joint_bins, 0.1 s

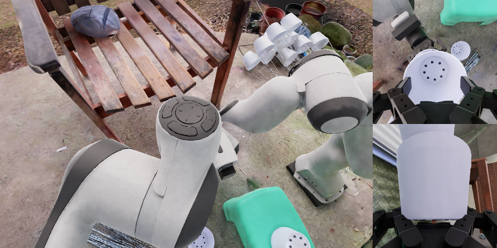R joints 53 34 6 -130 126 72 149, 118 129 279, -40 77 49, 89 47 -2, 64. L joints -13 -42 -42 -125 -27 91 5, 120 101 440, -2 1 -100, -99 12 2, 79. Camera 18 156 969, 42 -22 -88, -45 -89 0

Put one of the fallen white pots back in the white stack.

128 128 128 128 128 128 128 191 128 127 130 128 129 127 130 237
